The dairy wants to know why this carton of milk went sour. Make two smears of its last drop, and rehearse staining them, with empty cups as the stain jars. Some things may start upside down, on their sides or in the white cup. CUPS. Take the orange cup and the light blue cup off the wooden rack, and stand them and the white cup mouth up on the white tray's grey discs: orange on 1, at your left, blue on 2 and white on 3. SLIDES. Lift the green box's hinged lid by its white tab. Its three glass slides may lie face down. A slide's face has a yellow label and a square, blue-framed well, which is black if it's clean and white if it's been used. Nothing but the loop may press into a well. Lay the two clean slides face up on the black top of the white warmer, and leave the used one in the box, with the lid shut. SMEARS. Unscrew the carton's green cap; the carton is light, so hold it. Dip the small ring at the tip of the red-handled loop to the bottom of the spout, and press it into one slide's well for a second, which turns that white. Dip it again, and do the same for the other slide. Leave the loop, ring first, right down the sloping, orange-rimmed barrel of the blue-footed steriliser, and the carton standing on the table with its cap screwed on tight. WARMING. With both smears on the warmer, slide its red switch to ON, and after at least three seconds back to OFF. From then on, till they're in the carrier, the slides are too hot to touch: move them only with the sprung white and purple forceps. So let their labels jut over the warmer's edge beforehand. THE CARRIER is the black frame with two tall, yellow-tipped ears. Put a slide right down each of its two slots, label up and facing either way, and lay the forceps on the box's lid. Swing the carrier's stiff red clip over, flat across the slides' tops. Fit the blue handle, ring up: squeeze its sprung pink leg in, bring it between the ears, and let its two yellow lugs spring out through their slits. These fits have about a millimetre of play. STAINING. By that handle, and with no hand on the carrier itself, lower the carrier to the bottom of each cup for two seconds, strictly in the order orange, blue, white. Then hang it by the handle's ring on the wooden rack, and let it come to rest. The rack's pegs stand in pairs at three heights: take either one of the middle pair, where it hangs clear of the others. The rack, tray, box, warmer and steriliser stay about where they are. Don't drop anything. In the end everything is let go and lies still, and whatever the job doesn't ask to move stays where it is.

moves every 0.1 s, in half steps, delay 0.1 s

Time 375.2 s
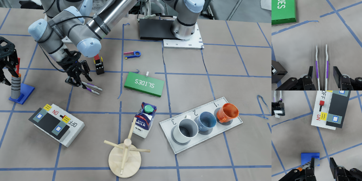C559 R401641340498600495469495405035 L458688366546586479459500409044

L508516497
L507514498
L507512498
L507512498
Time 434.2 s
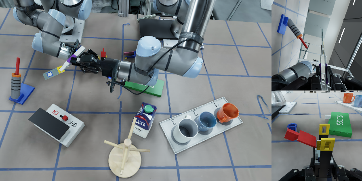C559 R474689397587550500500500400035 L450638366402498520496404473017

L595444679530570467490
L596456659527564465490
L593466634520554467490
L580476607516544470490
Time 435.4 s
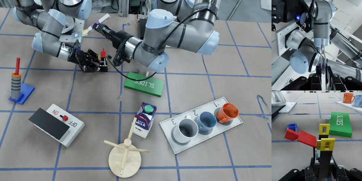C559 R474689397587550500500500400035 L470628400423511563459415465017

L501500503501502498490
L502502507502506494490
L500504517503512486490
L500506526504522478490
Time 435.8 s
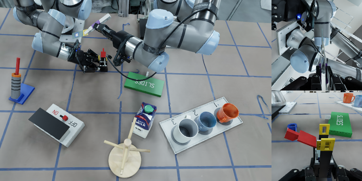C559 R474689397587550500500500400035 L470628400424511564458416465017

L499510534504530467490
L502514539504536457490
L505520541502540445490
L509524538497542437490
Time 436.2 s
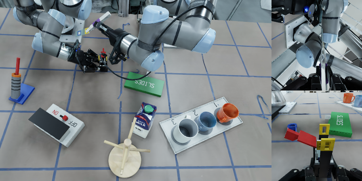C559 R474689397587550500500500400035 L470628404434519572445423469017

L512528530492540428490
L512532520486538421490
L512534507479532417490
L510534491471526415490
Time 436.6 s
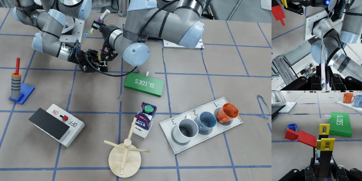C559 R474689397587550500500500400035 L472632409458539582418445485017

L506532479466520418490
L502528467460512422490
L497522458458506427490
L494516455459500436490
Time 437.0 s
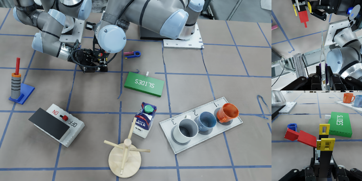C559 R474689397587550500500500400035 L473635406483561578403475498017

L492512456460498448490
L490506460465496458490
L490504470473496470490
L491502479481496482490
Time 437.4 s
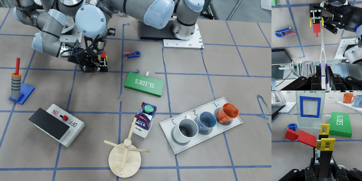C559 R474689397587550500500500400035 L473637402496573568400494500017

L494502489489498489490
L494502493495498496490
L495502496
L496502499
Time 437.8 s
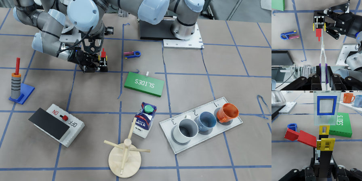C559 R474689397587550500500500400035 L473637400499577564400500499017

L496502499
hold
hold
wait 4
L503510497501504498490
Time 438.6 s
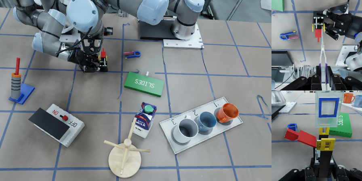C559 R474689397587550500500500400035 L472637400499577564400500498017

L504520495503506497490
L504530491503508497490
L503528493503506497490
L502530494503504497490
L501530496
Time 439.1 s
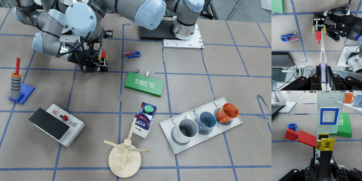C559 R474689397587550500500500400035 L472640399501576565400501501017

L503530499
L500530500
L502528501
L502526501
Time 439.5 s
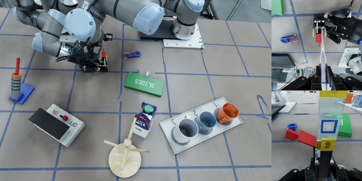C559 R474689397587550500500500400035 L472643399502576565400501501017

L501524503
L501522503
L501522503
L502520501
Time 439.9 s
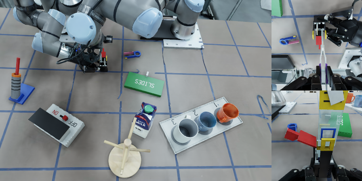C559 R474689397587550500500500400035 L472646399502576565400501501017

L502516501
L502514501
L502512501
L502512501
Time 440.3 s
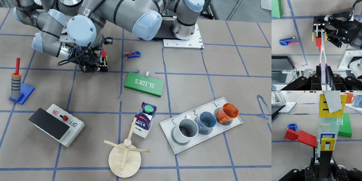C559 R474689397587550500500500400035 L472648399502576565400501501017

L502512501
L502512501
L502512501
L502512501
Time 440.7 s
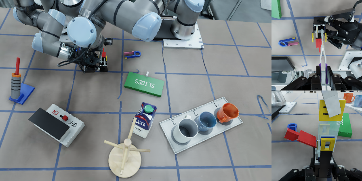C559 R474689397587550500500500400035 L472649399502576565400501501017

L502510501
L501510503
L501510503
L501510503
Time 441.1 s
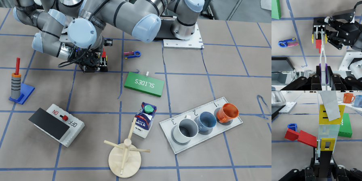C559 R474689397587550500500500400035 L472650399502576565400501501017

L501510503
L502510501
L502510501
L502508501
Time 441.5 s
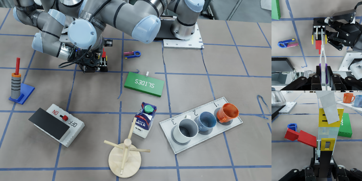C559 R474689397587550500500500400035 L472651399502576565400501502017

L502506501
L502504501
L502504501
hold
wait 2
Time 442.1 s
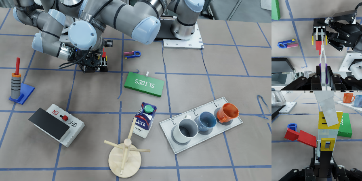C559 R474689397587550500500500400035 L472652399502576565400502502017

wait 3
L500510500499502502490
L500518500
L500526500
L500526500
L499526502
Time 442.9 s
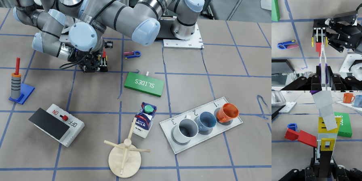C559 R474689397587550500500500400035 L472654399502576565400501502017

L499526502
L499526502
L499526502
L499524502
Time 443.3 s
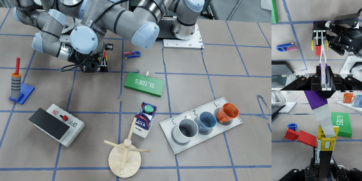C559 R474689397587550500500500400035 L472657399502576565400501502017

L499522502
L499520502
L499518502
L500516500
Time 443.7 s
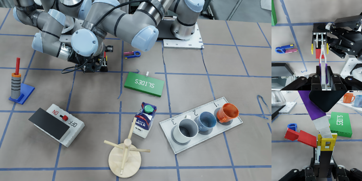C559 R474689397587550500500500400035 L472660399502576565400501502017

L500516500
L500512500
L500510500
L500510500
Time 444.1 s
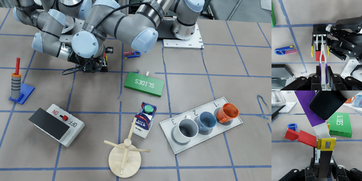C559 R474689397587550500500500400035 L472661399502576565400501502017

L500508500
L500508500
L499508502
L499508502
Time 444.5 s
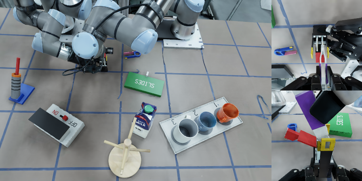C559 R474689397587550500500500400035 L472662399502576565400501502017

L499508502
L500508500
L500508500
L500510500
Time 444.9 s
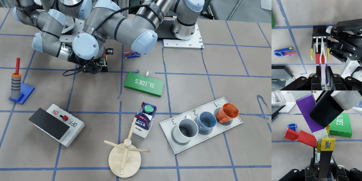C559 R474689397587550500500500400035 L472663399502576565400501502017

L500510500
L499510502
L499508502
L500504500
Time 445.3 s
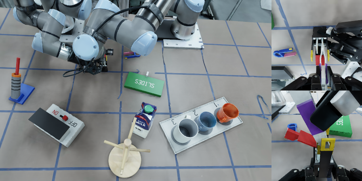C559 R474689397587550500500500400035 L472664399502576565400501502017

L500502500
hold
hold
L500500500500500500514
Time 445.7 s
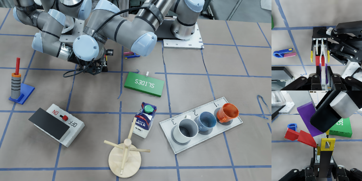C559 R474689397587550500500500400035 L472665399502576565400501502017

hold
hold
hold
hold
